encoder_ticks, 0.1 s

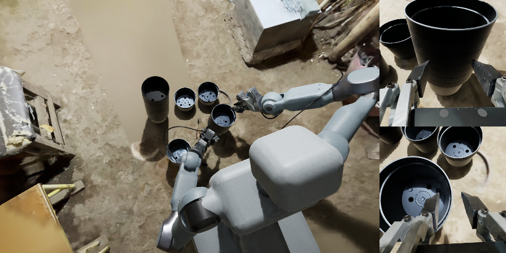R joints 27 28 -104 115 101 -10 21, 416 -184 240, 41 31 -86, 43 -89 -11, 34. L joints 79 -65 -1 -103 -1 14 22, 346 -48 188, 50 -71 -50, -82 -57 -1, 61. Camera 51 230 1502, 26 -11 -96, -36 -93 0
2353,2368,865,3352,3196,1929,2292,34,2943,1308,2041,871,2040,2212,2299,61

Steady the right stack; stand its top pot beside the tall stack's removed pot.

2342,2378,864,3328,3187,1939,2267,34,2935,1300,2047,874,2044,2219,2297,60
